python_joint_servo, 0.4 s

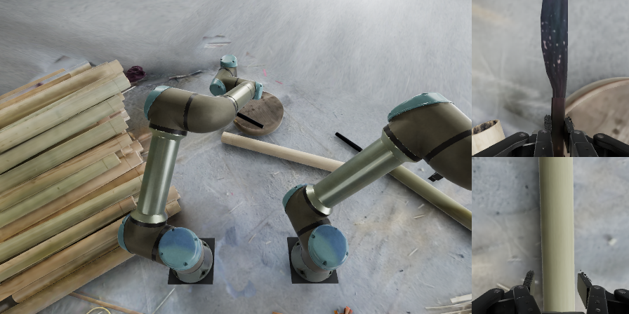R joints 19 -54 90 -125 -91 -290, 334 -809 154, -1 1 -100, 64 -77 -1, 53. L joints 70 -38 66 -118 -90 108, 778 81 111, 0 0 -100, 80 -60 0, 17. Camera -162 35 1107, 54 2 -84, 0 -100 -2
right.servo_j([0.326, -0.946, 1.563, -2.185, -1.580, -5.069])
right.gripper.move(0.053)
left.servo_j([1.229, -0.656, 1.149, -2.066, -1.572, 1.879])
left.gripper.move(0.017)

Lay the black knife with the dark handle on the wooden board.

right.servo_j([0.508, -0.974, 1.633, -2.227, -1.580, -4.869])
left.servo_j([1.106, -0.581, 1.012, -2.001, -1.575, 1.856])
left.gripper.move(0.000)
